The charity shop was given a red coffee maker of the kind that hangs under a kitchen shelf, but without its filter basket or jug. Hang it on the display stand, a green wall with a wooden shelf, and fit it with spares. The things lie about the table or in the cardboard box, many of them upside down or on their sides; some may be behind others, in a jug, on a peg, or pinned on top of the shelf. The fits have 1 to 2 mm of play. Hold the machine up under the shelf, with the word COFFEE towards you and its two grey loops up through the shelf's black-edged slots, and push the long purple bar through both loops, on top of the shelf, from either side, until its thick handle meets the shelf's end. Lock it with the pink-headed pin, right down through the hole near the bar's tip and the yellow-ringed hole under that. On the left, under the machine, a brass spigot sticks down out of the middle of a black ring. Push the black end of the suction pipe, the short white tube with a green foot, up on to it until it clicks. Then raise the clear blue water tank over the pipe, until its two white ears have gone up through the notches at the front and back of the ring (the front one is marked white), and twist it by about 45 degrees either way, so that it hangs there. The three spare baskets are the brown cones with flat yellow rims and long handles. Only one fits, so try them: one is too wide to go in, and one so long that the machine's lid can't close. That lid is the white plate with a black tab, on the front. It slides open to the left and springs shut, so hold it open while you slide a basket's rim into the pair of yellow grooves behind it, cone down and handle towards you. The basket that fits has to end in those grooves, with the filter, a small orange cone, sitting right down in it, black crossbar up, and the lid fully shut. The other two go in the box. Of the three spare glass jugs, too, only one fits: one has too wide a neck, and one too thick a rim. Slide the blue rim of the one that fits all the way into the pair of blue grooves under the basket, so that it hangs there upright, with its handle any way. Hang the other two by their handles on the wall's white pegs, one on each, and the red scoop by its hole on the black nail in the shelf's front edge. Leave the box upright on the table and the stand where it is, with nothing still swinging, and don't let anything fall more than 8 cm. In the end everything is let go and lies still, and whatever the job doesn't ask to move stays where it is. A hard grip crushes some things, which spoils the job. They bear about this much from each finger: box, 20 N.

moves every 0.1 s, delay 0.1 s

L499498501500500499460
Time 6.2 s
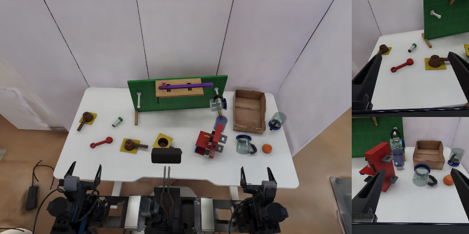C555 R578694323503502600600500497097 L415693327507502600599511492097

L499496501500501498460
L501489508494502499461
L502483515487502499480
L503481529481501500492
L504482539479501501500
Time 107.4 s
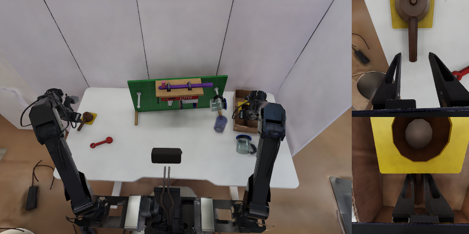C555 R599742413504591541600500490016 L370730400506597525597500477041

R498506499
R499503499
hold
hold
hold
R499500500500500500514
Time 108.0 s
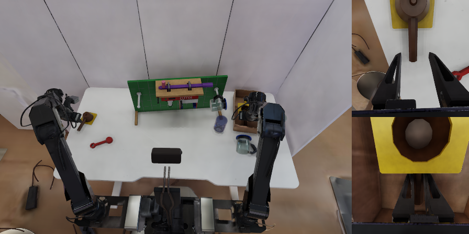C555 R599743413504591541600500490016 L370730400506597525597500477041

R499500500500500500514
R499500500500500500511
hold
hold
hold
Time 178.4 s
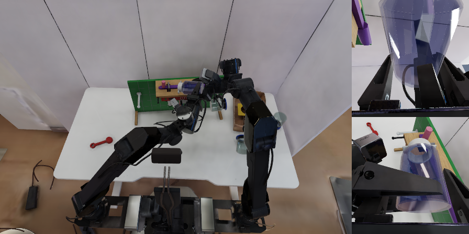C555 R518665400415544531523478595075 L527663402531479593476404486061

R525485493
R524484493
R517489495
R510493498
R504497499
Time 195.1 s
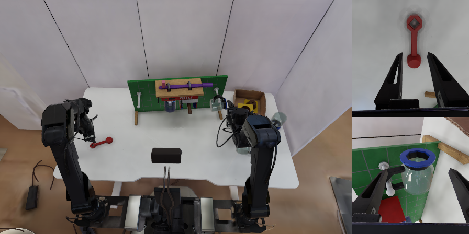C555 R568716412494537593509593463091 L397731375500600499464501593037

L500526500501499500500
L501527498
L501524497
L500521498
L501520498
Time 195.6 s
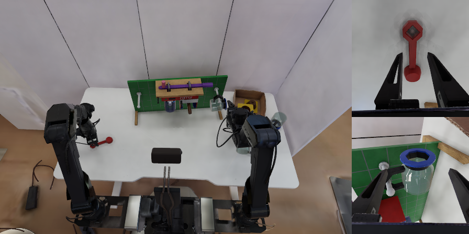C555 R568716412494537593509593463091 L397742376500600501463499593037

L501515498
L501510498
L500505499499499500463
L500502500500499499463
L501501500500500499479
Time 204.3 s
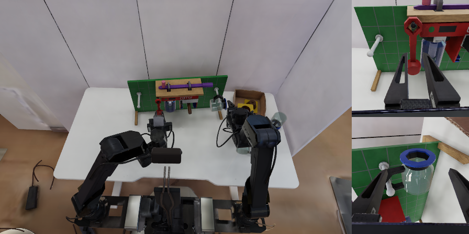C555 R568716412494537593509593463091 L482694391491500600600500509024

L500498497
L500498498
L500498498
L500498498
L500498498
L500499499
hold
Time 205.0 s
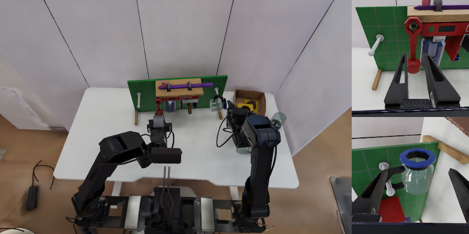C555 R568716412494537593509593463091 L481694390491500600600500509024

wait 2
R500502504 L500500500500500500500
R499503508
R499507515
R498509522
R499510522
R499510520
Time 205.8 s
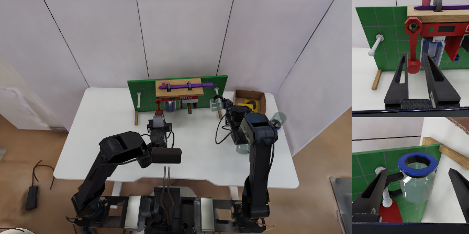C555 R568719417494538592509592463091 L481694390491500600600500509024

R500508519
R501507519
R501506514
R501504510
R501502505500501500460
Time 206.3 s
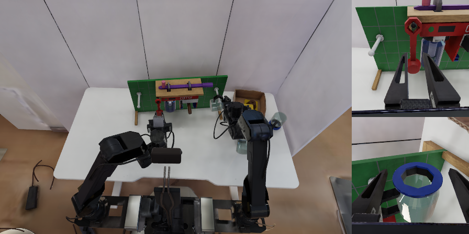C555 R567723425494538592509592463091 L481694390491500600600500509024

R501500503500501500460
R501500502500500500460
R501500501500500500460
R501500501500500500460
R501500501500500500460
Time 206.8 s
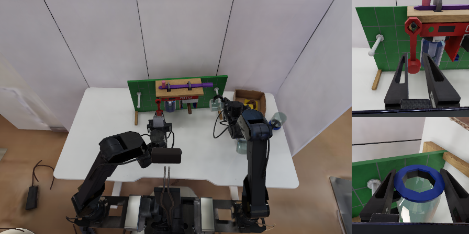C555 R567723426495538592509592463066 L481694390491500600600500509024

R501496501
R501490501
R501490493
R502490486
R502490480
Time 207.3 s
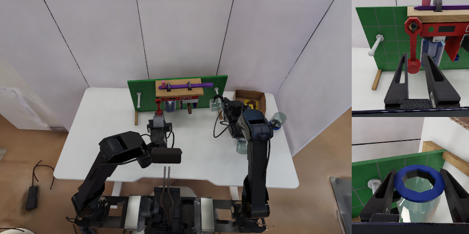C555 R567722424494540592509592461066 L481694390491500600600500509024

R502491478
R502493477
R502494477
R502494482
R501493487
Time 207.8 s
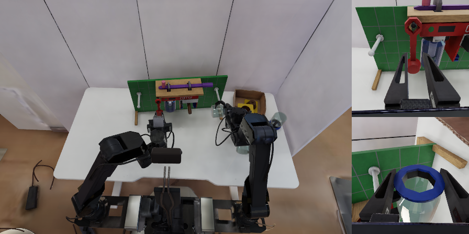C555 R568722414495540592509592461066 L481694390491500600600500509024

R501494494
R500493499
R500493501
R500493501
R500493501
R500493501
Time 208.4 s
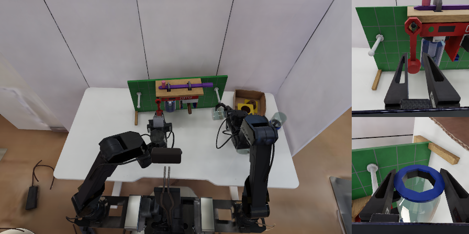C555 R569722411495540591509591460066 L481694390491500600600500509024

R500494500
R500497500
hold
hold
hold
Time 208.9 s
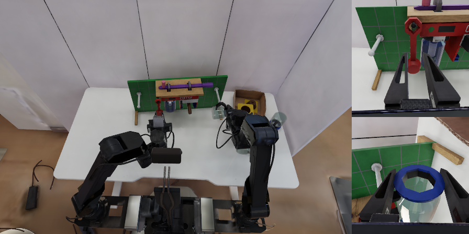C555 R569720411495538592509592462066 L481694390491500600600500509024

R496500498500498497490 L502504497498503499509
R491500495500496495490 L505508494495506498509
R476499486501489487490 L512522482487516496505
R463500478502482479490 L518534471481525494500
R451501473504476474490 L520542462476530493500
R447501471505473470490 L520546459474533492500
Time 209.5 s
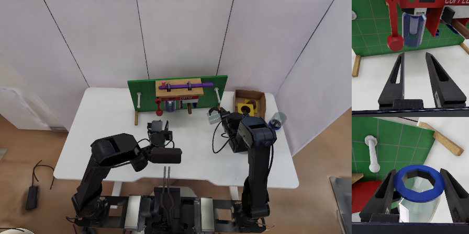C555 R559720406487538592538587469066 L488704381521520596598490481032

R445502473507472469490 L515541465478528494500
R445501477509471470490 L509535473482521496500
R444501482511472471490 L505523485488512497500
R444501485513472471490 L501514494493505499500
R445503488514473472490 L500507498497502500500
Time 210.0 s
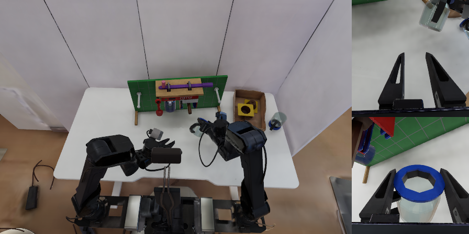C555 R533720395465538586586550513066 L496719366559542569581470450032

R446503493515475474490 L498504500
R454503495513479480490 L498504501
R461502496510483485490 L498503501
R476503498506490491490 L498503501
R486501499504495496490 L499502501
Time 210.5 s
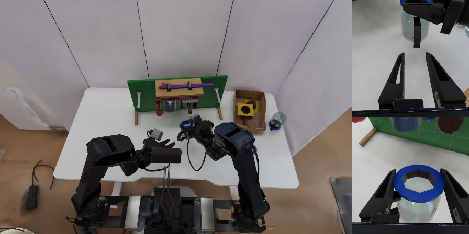C555 R512721392449537578585507552066 L496720366560543568580469449032

R493502499501498498490 L499502501
R496502500
R497501500
R498500500
R498500500
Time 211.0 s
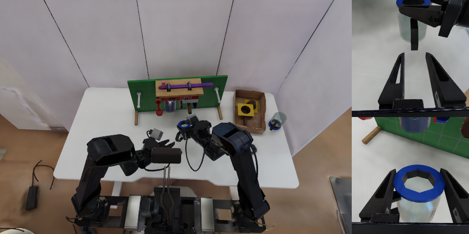C555 R510721392448536577584504555066 L496721366559543568581469449032

R498500500
hold
hold
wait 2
L503502503
L506503506500500499500
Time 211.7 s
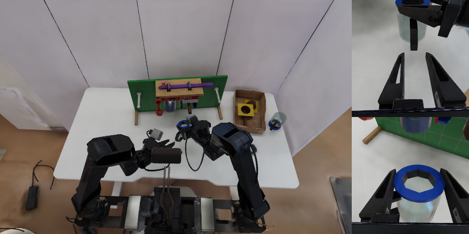C555 R509721392448536577583504555066 L496721366559543568581469449032

L512508512499500498500
L517512517
L516513518
L513511515500501500500
L512508514
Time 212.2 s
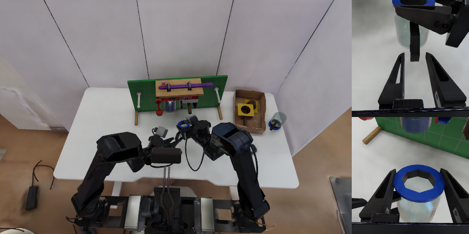C555 R509721392448536577583504555066 L502726372560543567580467450032

L511507514
L509506510
L506504507
L504501504501500501468
L502499502501500501468
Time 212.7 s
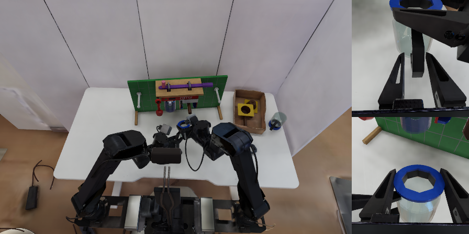C555 R509721392448536577583504555066 L506729377560543567580466450018

L501499500501501501482
L501499500501501500488
L501499501501500500488
L500499501501500501488
hold
hold
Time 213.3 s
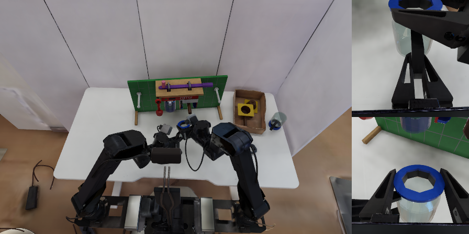C555 R509721392448537577583504555066 L506729377560544567580467449013

hold
hold
R500500500501500500516
R500500500501500500516
R500501500500500500513
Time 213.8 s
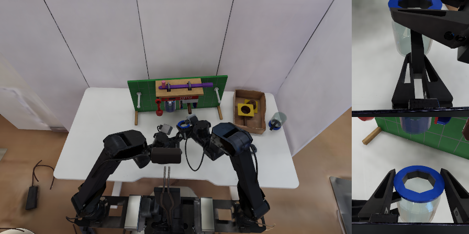C555 R509720392447535577583504555073 L506730377560544567580468449013

R501504499
R501503499 L502497500
L501497500
L501497500
R502500497 L501498500
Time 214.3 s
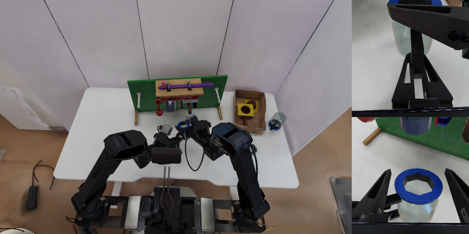C555 R509720392447535577583504555080 L506731377560545566580468449013

R504498494 L501498500
R510493487
R515490481
R516489479
R515490479
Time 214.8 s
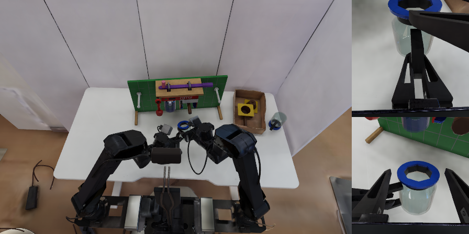C555 R513718387447535577583504555080 L506730377560544566580468449013

R511493485
R507495491
R504498496
R502499499
hold
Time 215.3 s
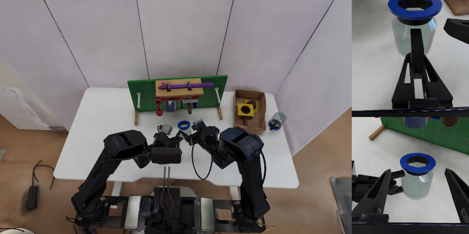C555 R516715382447536577583504555080 L506730377560544567580468449013

hold
R506500501499502500513
R511500502498503500513
R530501505495509500507 L501499503502499501490
R547502509492514500500 L503498505504498502490
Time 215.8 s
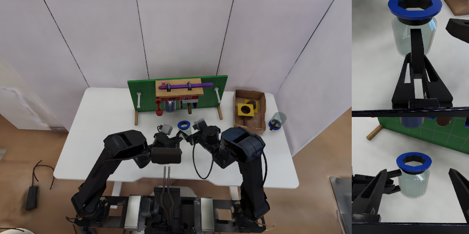C555 R519716382450537578585505552092 L506730377560544567580468450013

R562500512490518500500 L508494514512495507490
R569499514489521501500 L512492521518492512490
R572498515489522501500 L515492520517492512490
R572498515490522501500 L515494518515493510490
R573496516490522501500 L511497512510496507490
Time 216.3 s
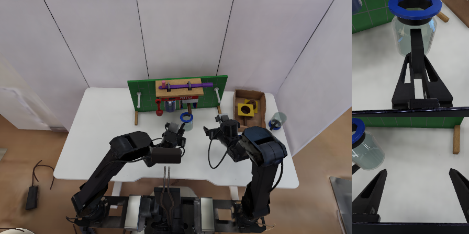C555 R551718387476554581597512521093 L510724386545532583589493455013

R573498515489522500500 L506500507505498503490
R574497516489523500500 L502501503
R574498516489523500500 L501502501
R575499516489523500500 L500503500
R574501515489523500500 L500503500
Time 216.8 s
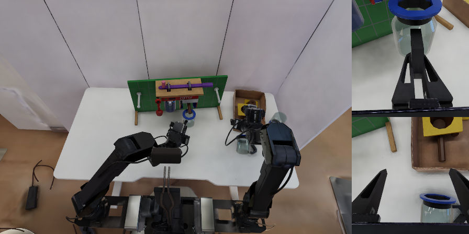C555 R586718393505570571597513481093 L513723389541528587591499458013

R574502514488522500500 L500503500
R574502515488522500500 L500503500
R572501515489522500500
R569502514490520500500
R555502511492516500500
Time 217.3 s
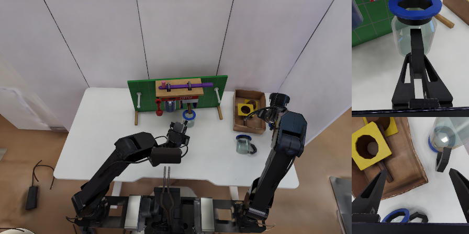C555 R621719398528583548583505444093 L513724389541528587591500458013

R543502509494512500500
R525501506496507500500
R514501504499504500500
R506501501
R503501500
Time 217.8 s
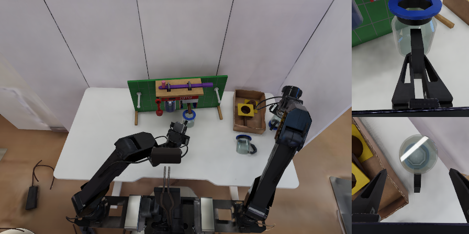C555 R636719401534587537574500432093 L513724389541528587591500458013

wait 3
L499500502
L499500504
L499499508
L499499512
L498499512
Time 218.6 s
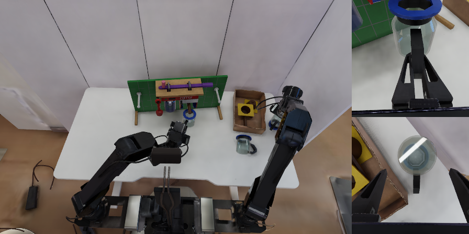C555 R636720401534587537573500432093 L513723390541528587590500457013

L497500509
L498500504
L498501502
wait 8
L500500501
L500500502
L500500505
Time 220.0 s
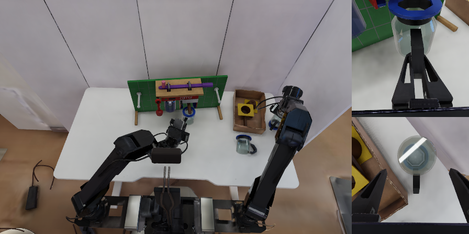C555 R636720401534587537573500432093 L512723393541528587591500458013

L500499508
L499499509
L499498509
L500499507
L500499506
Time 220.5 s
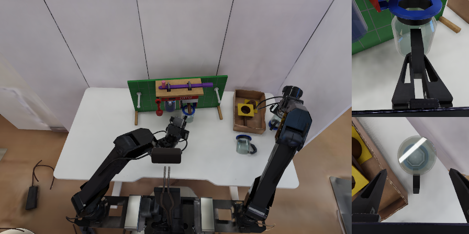C555 R636720401534587537573500432093 L512723396541528587591500458013

L500500503
hold
hold
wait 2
L500500501501500500490
L500500504
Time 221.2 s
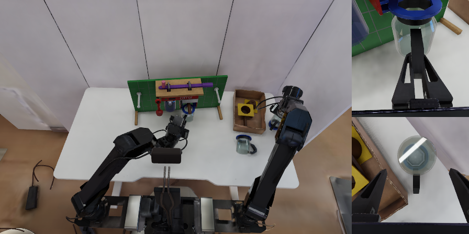C555 R636720401534587537573500432093 L512723397540528587591500458013

L499499506
L499499508
L499499509
L499500507
L499500505
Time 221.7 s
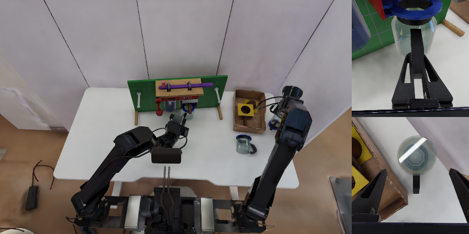C555 R636720401534587537573500432093 L512723400541527587591500458013

L500499503
hold
hold
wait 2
L499500503
L499500506
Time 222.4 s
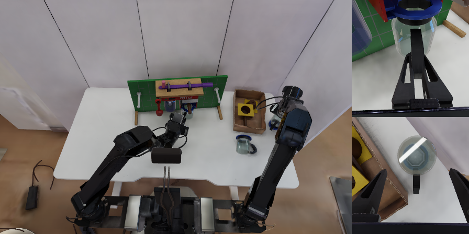C555 R636720401534587537573500432093 L512723401541527587591500458013

L498500511
L498500515500499501490
L498500515
L498500514
L499501511
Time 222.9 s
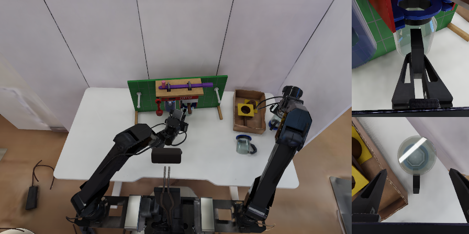C555 R636720401534587537573500432093 L511723407540528587591501458013

L498501509
L499501506
L499501505
L500501502
hold
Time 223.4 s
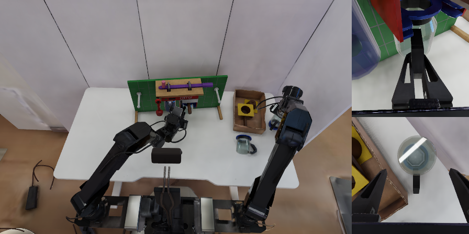C555 R636720401534587537573500432093 L511723411540527588591501458013

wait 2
L500500499
L500499498
L500499498
L500499498
L500499498499500500514
L500499498499500500514
L500499498500500500510
L500502499
L500504499
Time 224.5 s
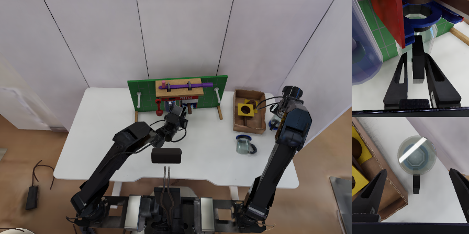C555 R636720401534587537573500432093 L511721411540527588591500458025

L500503499
L499501497
L498500494
L495497487
L493492482
L492490478
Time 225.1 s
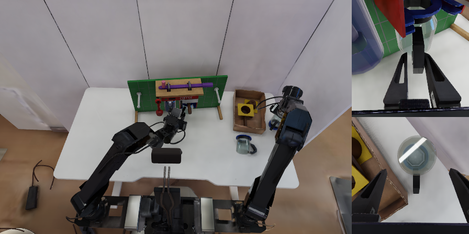C555 R636720401534587537573500432093 L509722407540528587591501458025

L491491477
L493494483
L496496490
L498498496
L500498498
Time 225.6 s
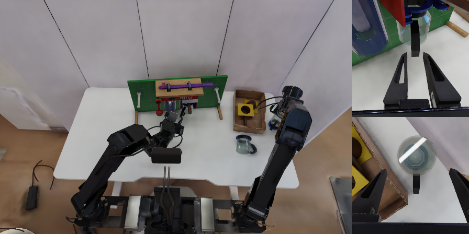C555 R636720401534587537573500432093 L506719400540528587591502458025

hold
hold
hold
hold
hold
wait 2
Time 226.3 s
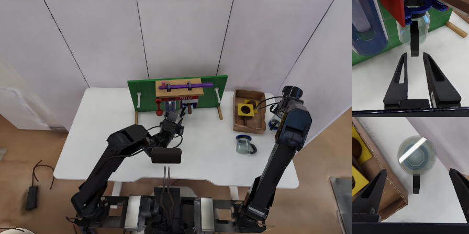C555 R636720401534587537573500432093 L506719399540528587591501458025

hold
R501503501
R502506503
R505515506
R507522509500500501500
R507523509
R507521508
R507517508
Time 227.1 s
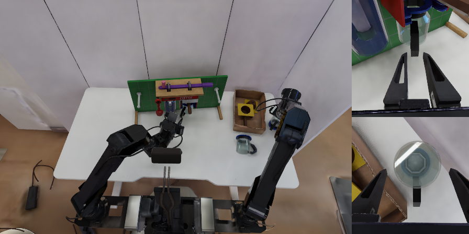C555 R639728404534587536572500431093 L506719399540528587591501458025

R506516508
R505512506
R503508504
R501502503501500500460
R500500502501499500460
